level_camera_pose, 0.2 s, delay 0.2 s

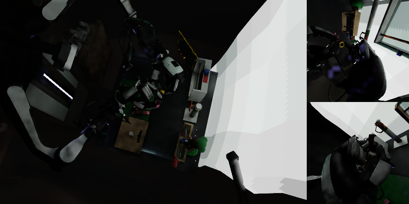R 13 983 272, 91 39 -12, -38 69 -61, 23, tips 19 96 72, 20 48 77, 16 74 8, 35 72 0, 52 73 -14. L 36 988 316, -37 0 -93, 93 -4 -37, 19, tips 33 -91 67, 30 -44 68, 21 -72 11, 36 -69 -3, 50 -67 -14. Camera 1162, 0 97 26, 100 0 0
R503746318591539488462569439023t500500500i500500500m500500500r500500500l500500500 L509747329463500407593496463019t500500500i500500500m500500500r500500500l500500500

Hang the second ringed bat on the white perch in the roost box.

R503745318591539488463570439000 L506747324462499408592497462011t500499500
